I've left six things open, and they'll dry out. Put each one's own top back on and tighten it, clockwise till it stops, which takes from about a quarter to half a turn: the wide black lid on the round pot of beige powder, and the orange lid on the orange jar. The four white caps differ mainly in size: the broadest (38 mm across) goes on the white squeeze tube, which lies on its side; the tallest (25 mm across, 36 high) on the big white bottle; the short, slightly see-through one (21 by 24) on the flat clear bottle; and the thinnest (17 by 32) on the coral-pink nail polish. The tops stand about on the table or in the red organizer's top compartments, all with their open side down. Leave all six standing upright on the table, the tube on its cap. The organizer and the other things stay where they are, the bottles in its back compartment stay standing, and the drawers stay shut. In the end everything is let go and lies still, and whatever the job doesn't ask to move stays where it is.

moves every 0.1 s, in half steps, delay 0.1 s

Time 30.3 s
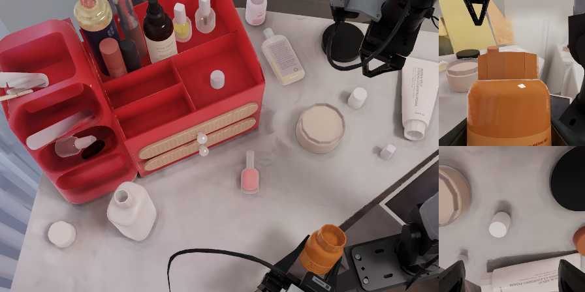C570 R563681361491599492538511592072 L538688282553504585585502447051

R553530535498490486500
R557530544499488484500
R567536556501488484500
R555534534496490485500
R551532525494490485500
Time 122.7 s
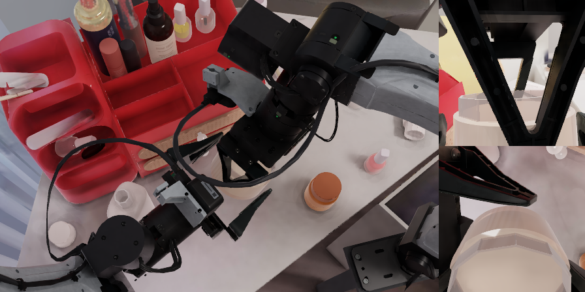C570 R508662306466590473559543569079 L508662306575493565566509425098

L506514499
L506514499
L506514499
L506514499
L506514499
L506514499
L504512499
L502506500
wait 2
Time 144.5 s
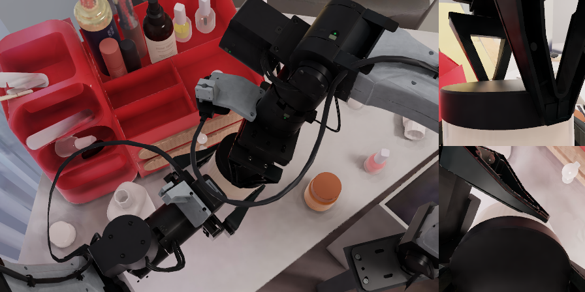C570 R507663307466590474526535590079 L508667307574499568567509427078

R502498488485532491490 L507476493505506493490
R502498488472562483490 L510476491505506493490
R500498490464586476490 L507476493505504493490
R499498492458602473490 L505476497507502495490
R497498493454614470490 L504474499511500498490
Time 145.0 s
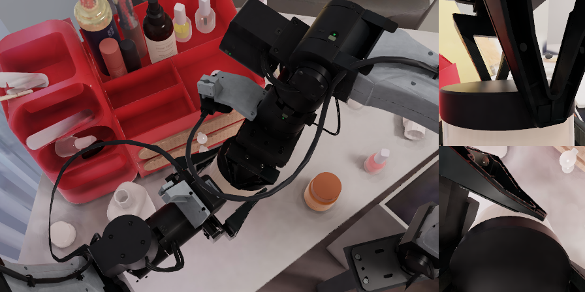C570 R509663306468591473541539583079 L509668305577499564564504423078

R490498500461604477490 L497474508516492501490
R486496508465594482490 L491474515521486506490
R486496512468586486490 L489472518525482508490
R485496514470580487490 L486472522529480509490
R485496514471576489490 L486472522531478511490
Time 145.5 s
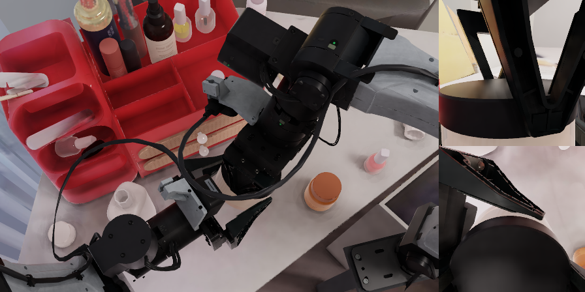C570 R510663304470591473555540573079 L511668303581500558558494419078

R485496514473574489490 L486472522531478511490
R485496514473572489490 L484472524532478512490
R485496516475570490490 L484472524532478512490
R485496516475568492490 L484472524532478512490
R487496516475568492490 L484472524532476514490
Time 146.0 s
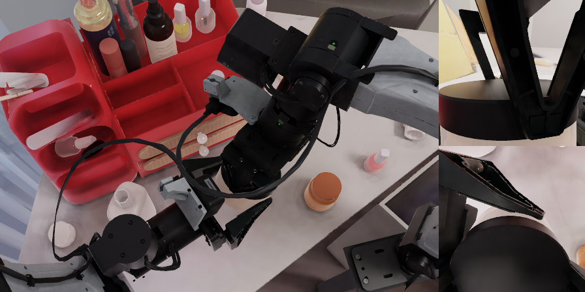C570 R510663303470591473558540571079 L511668302582500558558493418078

R487496516475566492490 L484472524532478514490
R487496516475566492490 L484472524532478512490
R487496516477566492490 L484472524532478512490
R493498507483550495490 L486472524532478512490
R500500500488534500490 L484472524532478514490
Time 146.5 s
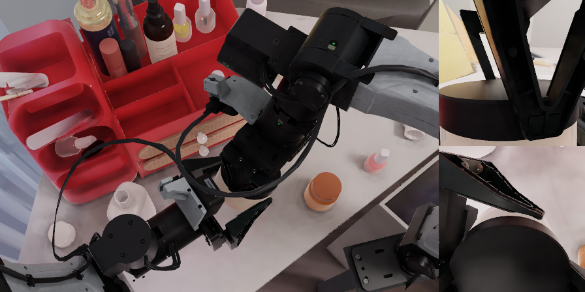C570 R510663303470591473558540570079 L511668302582500558558493419078

R498500502488534500490 L484472524532478512521
R498498502486536498490 L484470524531478511521
R498498500485534495490 L486472522527478509517
R499492496492518499490 L492488509513488506500
R497492495496510501490 L497492504508494503500
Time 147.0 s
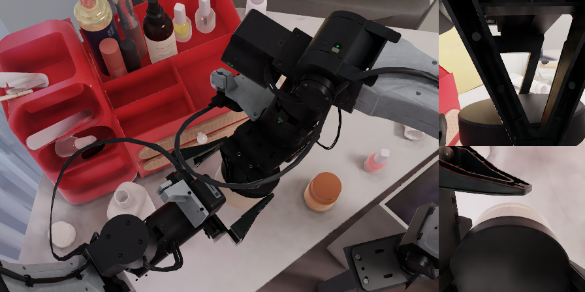C570 R510664304468591474567542561079 L509665305577496563564505423098

R497490495495506503490 L497492504506496501500
R518498515497504504490 L480488488504496501500
R537506535 L460482473504496501500
R555512546 L464488474
R561510545501494504490 L477508480499498506500
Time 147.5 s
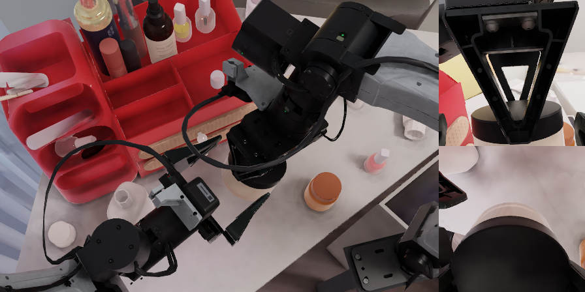C570 R514666309467591474572542556079 L507660304576491564565507424098

R540500525501492506490 L490528490496498510500
R539480523510492510490 L491530490496498510500
R546466526517496509490 L491526490497498508500
R553462531519500507490 L491524490499498508500
R556446528527502507490 L491526492499498508500
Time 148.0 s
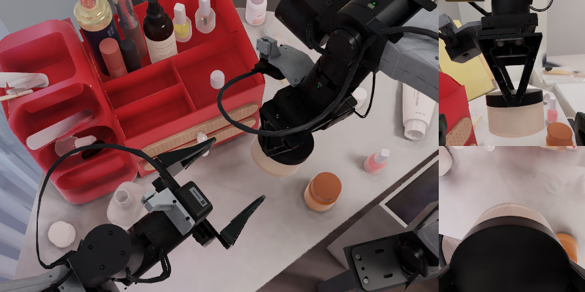C570 R525667318466591477573541554079 L506659303576491565565507425098

R558434526534504504490 L491524492499498508500
R560424529540506505490 L491526492497500508500
R560414529544508503490 L493526493497500508500
R563412525547510500490 L493526493497500508500
R558418518543512499490 L493526493497500508500
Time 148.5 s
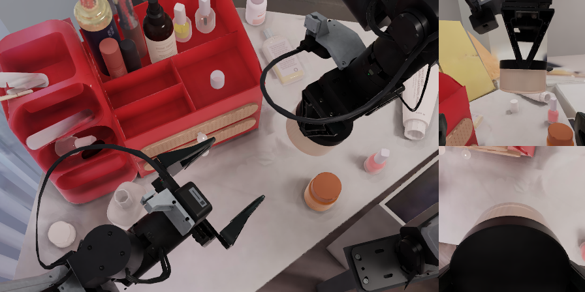C570 R538657322466594494577532555079 L505659303575491565566507425098

R568426520544516493490 L493526493497500508500
R575434523543522487490 L493526493497500508500
R558448518534518490490 L495522493497500508500
R536486526523514486490 L497514495
R518520536511514484490 L499508496
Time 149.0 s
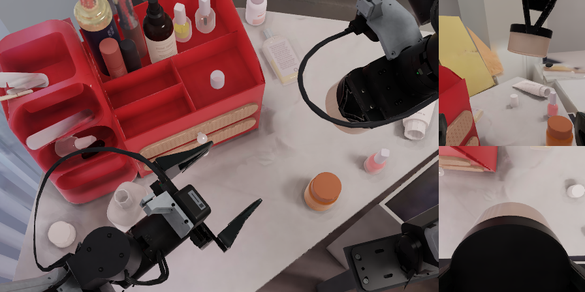C570 R548650326472595514584517551079 L505662302576494565565508425098

R511542542503516480490 L498502498
R503564531493514481490 L498502498
R494570523491512482490
R487572516491510484490
R488548510494508489490
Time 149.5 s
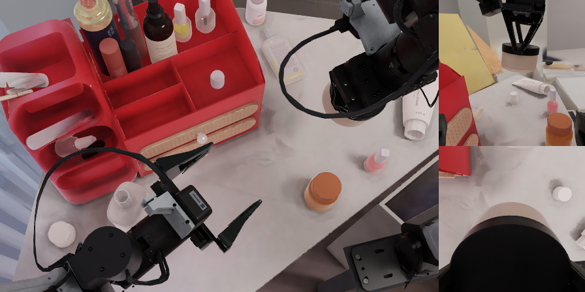C570 R548662332483598511588511546079 L505662302576494565565508425098

R491550505494506489490
R487556502494506489490
R486572500490506486490
R490554498492504488490
R493552495494504487490
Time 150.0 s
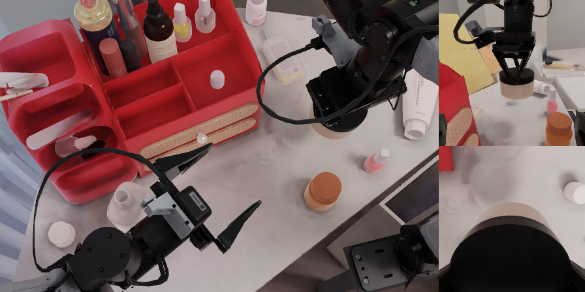C570 R545679333491600500590508542079 L505662302576494565565508425098

R493556493496504487490
R494564489494504487490
R498554489494504487490
R497540495499504492490
R498530500503504494490
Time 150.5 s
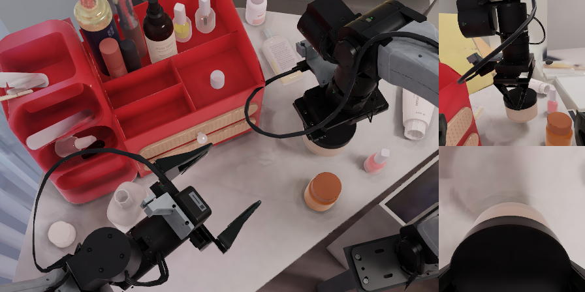C570 R544690331498600494591505541079 L504662302576495565565508425098

R498526498505502495490
R498522498505502495490
R498516500
R500514500
R500512500
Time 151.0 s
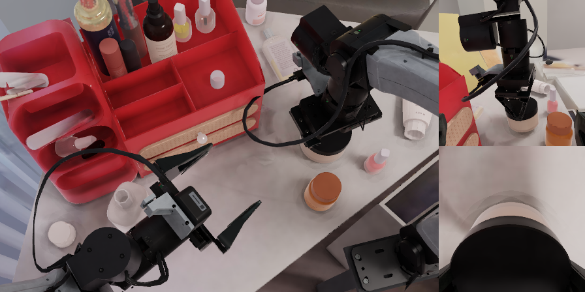C570 R544697331499600494592503540079 L504662302576495565565508425098

R498512500
R498512502503500496490
R498508502
R498508500
R498508500
R500508500
R500508500
R498508500
R498508500
R500508500
R500508500
R498508500
R498508500
R498508500
R500508500
R500508500
R498502500502500498490 L519490519503496509492
R498496502500500502490 L540482539505494519492
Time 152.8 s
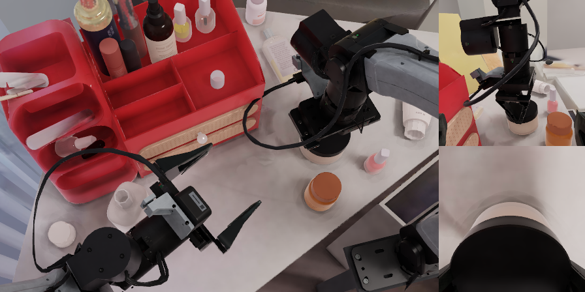C570 R544698331499600495592503540079 L505663302576497565565509425096

R497494504 L552458552509494518500
R495494503501500504520 L556434562515492517492
R497494504502500502520 L555442570512492524492
R497494504502498502518 L544450564510492522500
R497464508504498503500 L539448566510492524491
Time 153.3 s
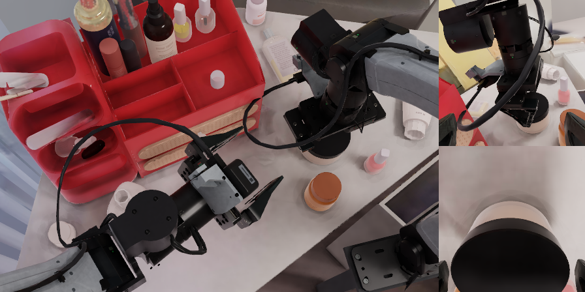C570 R544698331498600494592504540098 L514661310574512567564522426083

R496434511505498505500 L537452571509492532491
R491430519509498506500 L530454562508494524500
R499436553528498513500 L525448565510496524492
R520448570540500515500 L522456573504496533492
R520456560534498512500 L518462562506498523500
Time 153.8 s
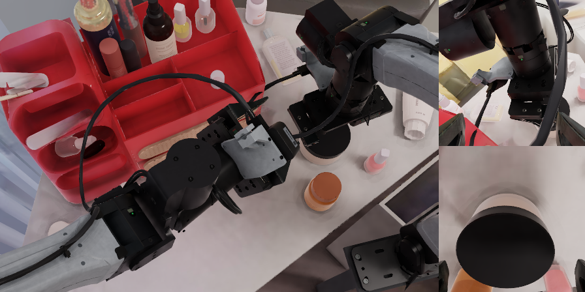C570 R546692333497600496592504539098 L520657320567529568558536427068

R506470560532496505494 L516462562507500517491
R494482570532496503494 L511478565502502523491
R491486574532500503500 L513486567500502524500
R488494573530500501493 L512486571500506524492
R477498575534500502493 L514488573496508526492
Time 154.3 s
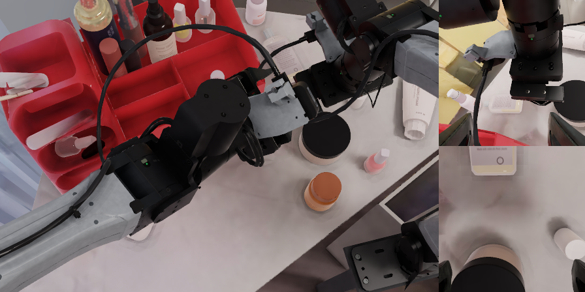C570 R544689349488597520591503540090 L520655331558545568549546426054

R481500562528502501500 L513490567497508520500
R473514542528500503494 L510484563495510519491
R457528535531500507494 L506480560490512525491
R451530526535498510494 L504460549487514526490
R455526517532500512500 L504444535488516524493
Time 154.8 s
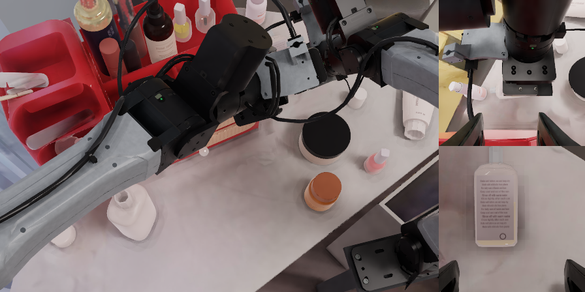C570 R535692362479587544591501542080 L518655341548565558535547419039

R472504509521500510500 L500440514488520524500
R485486506511500508500 L493444505490522525500
R489480506505502505500 L481468507491520527500
R491482505505502505500 L471488513493520529500
R491482503506502503500 L460510520494518534500
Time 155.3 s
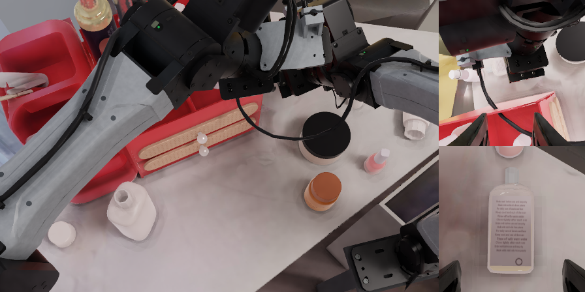C570 R532694363475583550590501543079 L514646338538581545516542411035

R491482503506502503500 L455522525496518536500
R491482503506502503500 L449528528496518538500
R491482503506502503500 L450528530498518536500
R491482503506502503500 L462522532500514526500
R493482503506502503500 L469520529501512520500
